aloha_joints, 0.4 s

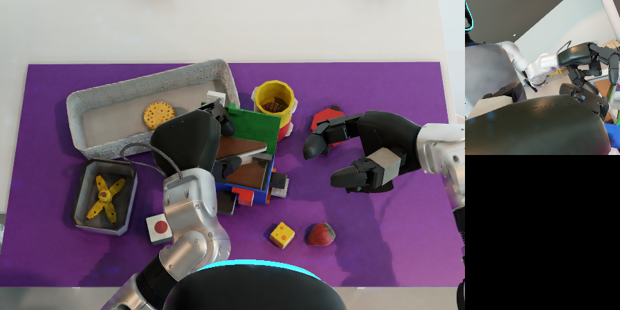R joints -40 -45 27 16 39 47 53, 277 -71 179, -45 86 24, 71 51 -48, 50, tips -32 53 137, -33 111 128, -56 41 57. L joints -17 5 -36 -16 71 64 -23, 323 45 109, 30 -46 -84, 95 23 21, 27, tips 2 66 131, 5 100 134, 44 42 57. Camera 13 6 855, 37 4 -93, 8 -100 -1
[-0.296, 0.085, -0.621, -0.273, 1.242, 1.122, -0.399, 0.28, 0.002, 0.066, 0.131, 0.005, 0.100, 0.134, 0.044, 0.042, 0.057, -0.695, -0.783, 0.463, 0.288, 0.681, 0.822, 0.923, 0.53, -0.032, 0.053, 0.137, -0.033, 0.111, 0.128, -0.056, 0.041, 0.057]

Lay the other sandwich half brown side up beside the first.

[-0.290, 0.091, -0.608, -0.264, 1.235, 1.112, -0.395, 0.00, 0.002, 0.066, 0.131, 0.005, 0.100, 0.134, 0.044, 0.042, 0.057, -0.696, -0.783, 0.463, 0.288, 0.681, 0.822, 0.923, 0.59, -0.032, 0.053, 0.137, -0.032, 0.111, 0.128, -0.056, 0.041, 0.057]
